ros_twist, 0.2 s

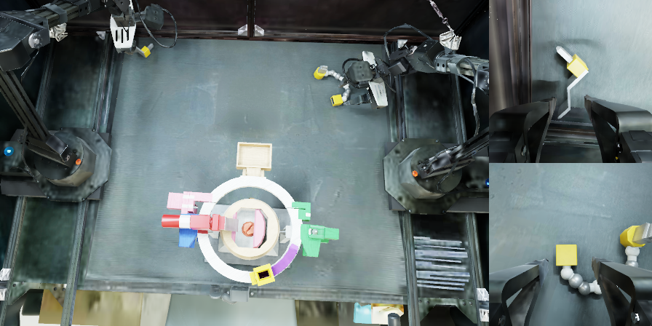R 229 -270 41, -6 60 -80, 96 24 11, 45. L 364 354 37, -1 1 -100, -99 -12 1, 32. Camera -254 -10 1008, 27 1 -96, 4 -100 0

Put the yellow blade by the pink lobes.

right_twist: {linear: {x: 0.002, y: 0.011, z: -0.016}, angular: {x: 0.00, y: 0.00, z: 0.00}}
right_gripper: {position: 0.046}
left_twist: {linear: {x: 0.001, y: 0.000, z: -0.017}, angular: {x: 0.00, y: 0.00, z: 0.00}}
left_gripper: {position: 0.032}
